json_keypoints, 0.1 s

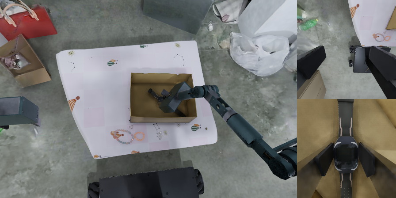R 576 -93 32, 24 27 -93, 74 -67 0, 41. L 426 419 345, 1 1 -100, 1 -100 -1, 80. Camera 266 119 919, 34 -14 -93, -11 -99 11
{"right": {"points": [547.3, -125.9, 143.4, 553.6, -72.5, 31.8, 599.1, -113.5, 31.6]}, "left": {"points": [424.7, 417.9, 465.4, 426.6, 369.0, 344.9, 425.8, 469.0, 345.9]}}

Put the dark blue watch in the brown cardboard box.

{"right": {"points": [547.2, -126.2, 143.1, 570.0, -86.0, 31.9, 584.9, -99.4, 31.9]}, "left": {"points": [423.7, 419.7, 464.5, 425.5, 370.8, 344.1, 424.8, 470.8, 345.0]}}
